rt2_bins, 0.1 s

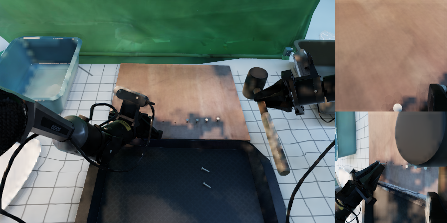R 415 -202 124, 29 78 -55, -1 -57 -82, 19. L 425 84 35, 76 -38 -53, -45 -89 -1, 6. Camera 0 47 531, 67 -3 -74, -1 -100 3

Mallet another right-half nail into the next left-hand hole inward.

0 128 128 128 128 128 128 255 129 128 128 128 128 128 252
